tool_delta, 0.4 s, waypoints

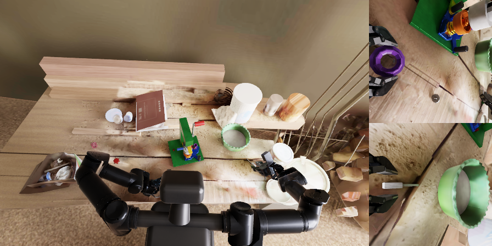R 501 1249 501, -36 77 53, 83 0 56, 39. L -41 1248 388, 59 71 39, 55 0 -83, 56. Camera 1276, 2 83 56, 100 -2 0

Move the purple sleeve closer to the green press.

R500501507500500499461 L497501501500500500518
